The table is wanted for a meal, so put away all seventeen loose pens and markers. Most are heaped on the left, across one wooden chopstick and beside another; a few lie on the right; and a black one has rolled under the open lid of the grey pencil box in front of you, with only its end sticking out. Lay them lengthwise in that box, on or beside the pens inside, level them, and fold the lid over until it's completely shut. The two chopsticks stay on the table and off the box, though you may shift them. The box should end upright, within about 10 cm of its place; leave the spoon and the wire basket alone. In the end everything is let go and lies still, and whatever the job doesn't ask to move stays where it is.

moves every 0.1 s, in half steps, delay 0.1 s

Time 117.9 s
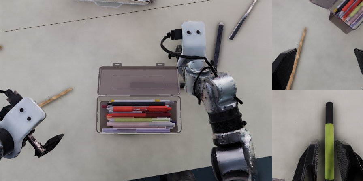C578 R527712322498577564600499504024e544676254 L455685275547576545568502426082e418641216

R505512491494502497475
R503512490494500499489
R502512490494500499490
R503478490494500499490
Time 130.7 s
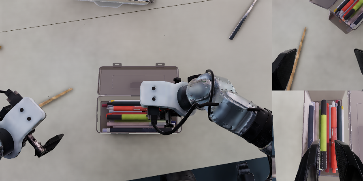C578 R509695285445583496501506600022e563654256 L455685275547576545568502426082e418641216

R611538592511500453500
R594554573510502461500
R553538538505500479500
R525512520504500488500
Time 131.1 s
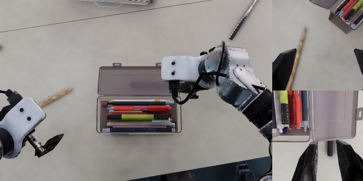C578 R525703298466594500502501600025e562651259 L455685275547576545568502426082e418641216

R509496509
R503494507
R501496506
R499494506
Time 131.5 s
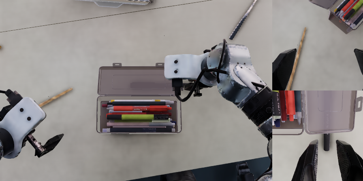C578 R525703298467594500501500600025e561651259 L455685275547576545568502426082e418641216

R499496504
hold
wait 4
R500524500
R500546498
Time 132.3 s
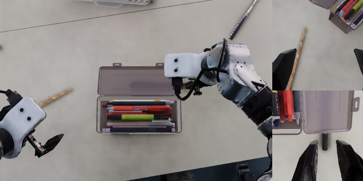C578 R525703299467594501502500600025e560652259 L455685275547576545568502426082e418641216

R502560498
R504558499
R504540501
R504524499
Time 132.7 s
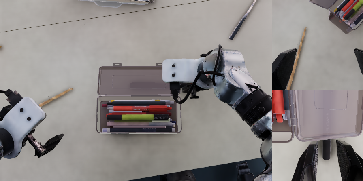C578 R525712298467594501502500600025e559655259 L455685275547576545568502426082e418641216

R504510499
R503510496
R503508494498500500475
R503506494498500500475
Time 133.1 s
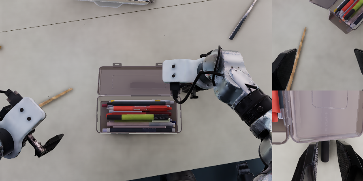C578 R525712300467594503502497600012e559656259 L455685275547576545568502426082e418641216

R502506490496500499488
R501506492496500499488
R520500491496500499488
R540496492
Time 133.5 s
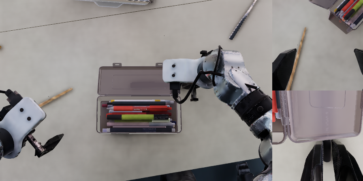C578 R526712299467594502502498600012e560655258 L455685275547576545568502426082e418641216

R574496495
R595494498
R609496500
R611496503
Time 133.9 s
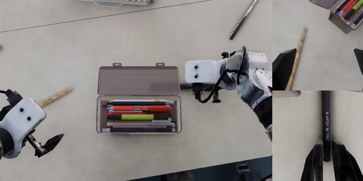C578 R540712298468595500502500600012e564654256 L455685275547576545568502426082e418641216

R593494502
R579494502
R548466501502510500490
R524438500502520500490
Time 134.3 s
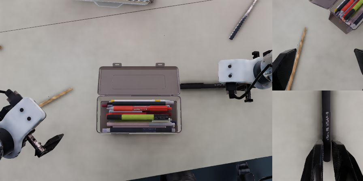C578 R555711298468595501502500600012e566653254 L455685275547576545568502426082e418641216

R502412500502530502490
R488404500499536506490
R488436500499526506490
R490472498499512504490
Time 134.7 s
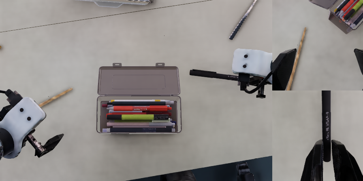C578 R558696298469595508521499598012e571646250 L455685275547576545568502426082e418641216

R494494499
R500494502
R502494502
R502494502
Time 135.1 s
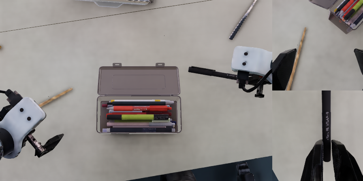C578 R557695298469595507522499598012e571644249 L455685275547576545568502426082e418641216

R500496502
hold
hold
hold
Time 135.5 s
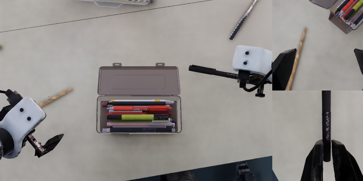C578 R557695298468595508522499598012e571644249 L455685275547576545568502426082e418641216

R481500493500498500490
R460500486498496500490
R414502469498490498490
R377502455499486496490
R353500443499482496490
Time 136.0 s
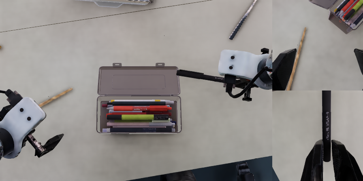C578 R544695294469595506517499599012e570644250 L455685275547576545568502426082e418641216

R347502440499482496490
R361518443499484494490
R381534447499488492490
R428546465499494492490
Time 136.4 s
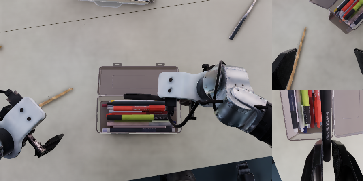C578 R517697285469595502506499600012e564648257 L455685275547576545568502426082e418641216

R464548482499498494490
R492536497501500496514
R498524502502500498510
R500512502502498498506
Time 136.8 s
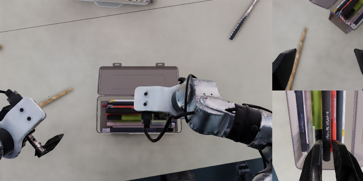C578 R512703282471596501505501600017e559653260 L455685275547576545568502426082e418641216

R498506502
R498504500
R496502501
R496502501
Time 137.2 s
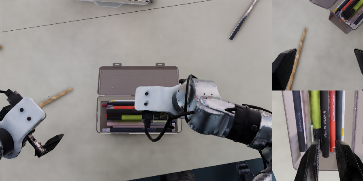C578 R512704282471596501505500600021e559653260 L455685275547576545568502426082e418641216

hold
hold
hold
R500484500
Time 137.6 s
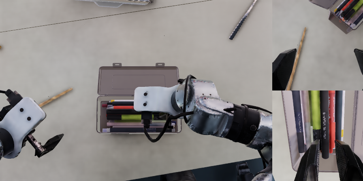C578 R512704283472596502504499600021e559653260 L455685275547576545568502426082e418641216

R500468500
R504444501493510503500
R504430503487520508500
R508440511471546520540
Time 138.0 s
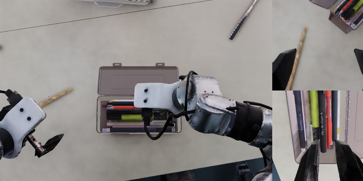C578 R512698283471596502507500600021e559651261 L455685275547576545568502426082e418641216

R513456520457568528540
R518476529451588541540
R517486533452596549528
R519488537459600558515
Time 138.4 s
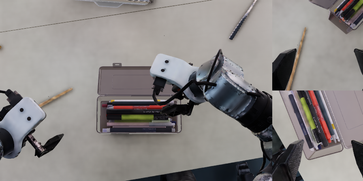C578 R516693288451587496549532581076e560654258 L455685275547576545568502426082e418641216

R518480543468602564505e521562457
R516484539479594561500
R509482534487582559500
R506490527496554540500
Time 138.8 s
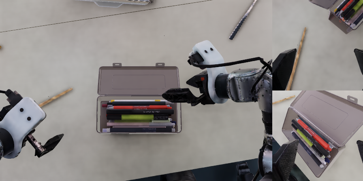C578 R519695293429568519569563536081e562665251 L455685275547576545568502426082e418641216

R509496520500532524500e513520466
R506498511502514510500e519498481
R496498501501504506500
R488494496
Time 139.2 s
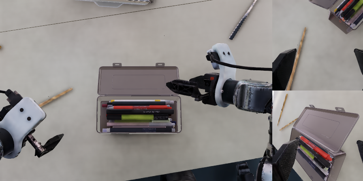C578 R521695296426561530567569525081e563670246 L455685275547576545568502426082e418641216

R495496495
R495498493
R495498493
R497498495
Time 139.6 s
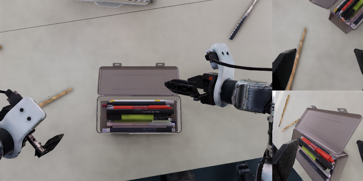C578 R520695296426560530567570525081e563670246 L455685275547576545568502426082e418641216

R498498498
hold
hold
hold
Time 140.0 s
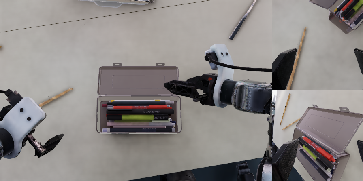C578 R520695295425560529566570526081e563671245 L455685275547576545568502426082e418641216

R496524497
R494548497
R490556500
R485548504
R475530502
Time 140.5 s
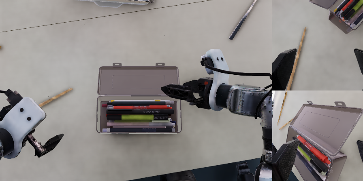C578 R518702295425559529566571526081e562673244 L455685275547576545568502426082e418641216

R467518501e490510500
R471510502e494506501
R476502500
R487494508
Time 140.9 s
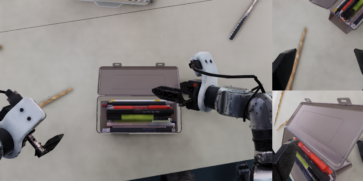C578 R514705295426560529567570525081e560674245 L455685275547576545568502426082e418641216

R490484515500498498500
R495476521499496496500
R497472520497492493500
R500466516497492493500
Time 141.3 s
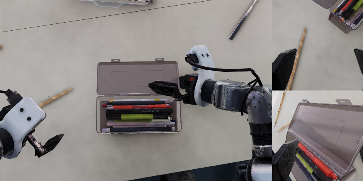C578 R512702298426561529567569527081e559672248 L455685275547576545568502426082e418641216

R500460512495492493500
R501456496508478487500e514454524
R500454484525466482500e526450514
R499460464536454477500
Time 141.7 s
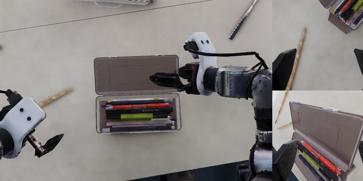C578 R514693299429567524570561538081e561665253 L455685275547576545568502426082e418641216

R491458452541446480500
R498464445543444480500
R501470441545446481500
R505484440547450483500
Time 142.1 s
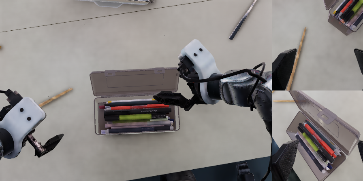C578 R514687290431570517557539572081e568658249 L455685275547576545568502426082e418641216

R505492440550454487500e545472446
R502500444552454492500
R498502447554454494500
R493506452545464495500
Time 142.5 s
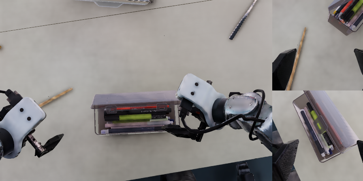C578 R516689277431571515536516592081e575654240 L455685275547576545568502426082e418641216

R490508460537474496500
R487514468524486500500
R490522474516496500500
R493526483510500500500
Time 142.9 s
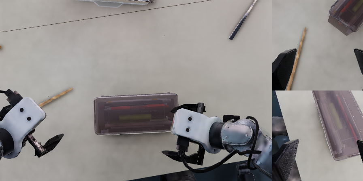C578 R514692268430570516525503597081e578653233 L455685275547576545568502426082e418641216

R494528487508502499500
R497520495
R500510502
R503504507
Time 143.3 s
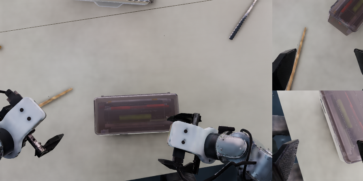C578 R512695265430569517525501597081e578655230 L455685275547576545568502426082e418641216

R505504507
R505502507
R503502507
R503502505
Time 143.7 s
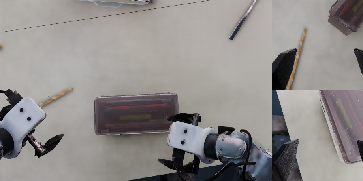C578 R512696266430569518525500597081e578655230 L455685275547576545568502426082e418641216

R503502505
R504502503
hold
hold
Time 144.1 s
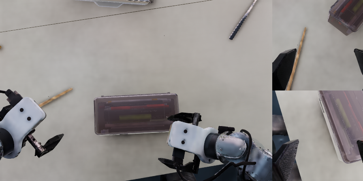C578 R513696266430569519525499597081e578656230 L455685275547576545568502426082e418641216

R500506502
R500512500
R500512498
R498512498
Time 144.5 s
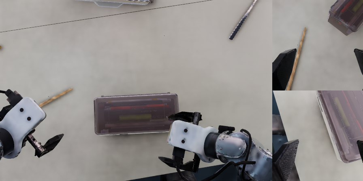C578 R513697267431569520526499597081e578656230 L455685275547576545568502426082e418641216

R498514498
R498510498
R498510498
R499516496
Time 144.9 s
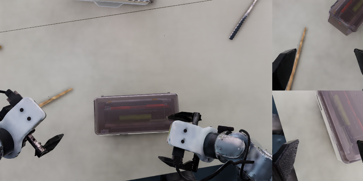C578 R513698267430569520526498597081e577657230 L455685275547576545568502426082e418641216

R499514494
R500500500500500500500
R500500500500500500500
hold
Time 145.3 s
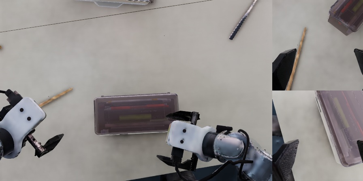C578 R512699268429568521526497597081e577657230 L455685275547576545568502426082e418641216

hold
R506478501498502500500
R511452506498504498500
R541424524497520495500
R570412545497536493500
R596432563495550491500
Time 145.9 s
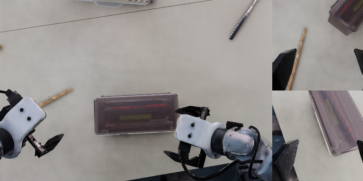C578 R520690271436572526536498593081e579650229 L455685275547576545568502426082e418641216

R605454579497556491500
R590476570499546492500
R574488556499536494500
R542494531499520496500
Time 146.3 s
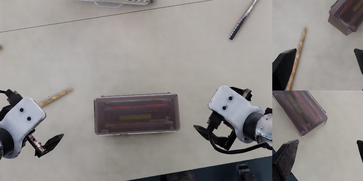C578 R536685282450576541560497580081e580644226 L455685275547576545568502426082e418641216

R520494515500510498500
R505494505
R501494504
R501496504
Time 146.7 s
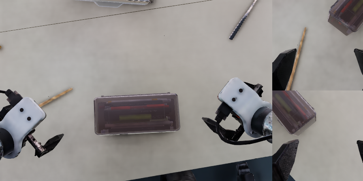C578 R538684283452577543563496577081e580644226 L455685275547576545568502426082e418641216

R501496504
R500498502
hold
hold
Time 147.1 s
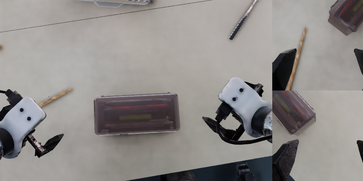C578 R538684283452576543564496577081e580644226 L455685275547576545568502426082e418641216

hold
hold
hold
hold
